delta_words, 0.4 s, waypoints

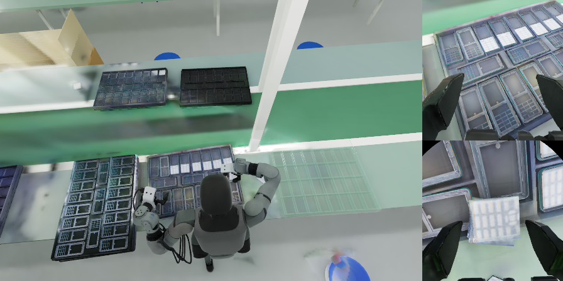R 106 1127 425, -10 99 4, 9 -4 100, 73. L -280 1001 292, 25 57 79, 96 -2 -29, 82. Camera 1161, -2 87 50, 100 3 0

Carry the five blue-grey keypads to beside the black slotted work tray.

R right 1 down 7 tipaway 0 close 1 L right 0
